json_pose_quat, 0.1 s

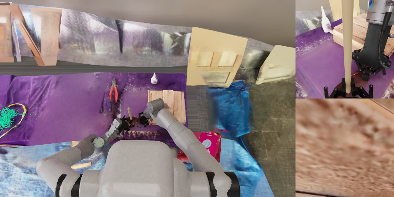R 338 33 11, -15 33 -93, -90 -44 -1, 0. L 347 97 42, 64 -67 -38, -71 -70 3, 10. Camera 51 -15 1337, 32 0 -95, -1 -100 -1
{"right": {"position": [0.338, 0.033, 0.011], "rotation": [0.104, -0.835, 0.517, 0.155], "gripper": 0.000}, "left": {"position": [0.347, 0.097, 0.042], "rotation": [0.225, 0.768, -0.314, 0.510], "gripper": 0.010}}

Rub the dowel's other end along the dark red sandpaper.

{"right": {"position": [0.335, 0.031, 0.008], "rotation": [0.100, -0.835, 0.519, 0.156]}, "left": {"position": [0.350, 0.097, 0.041], "rotation": [0.217, 0.770, -0.313, 0.512], "gripper": 0.000}}
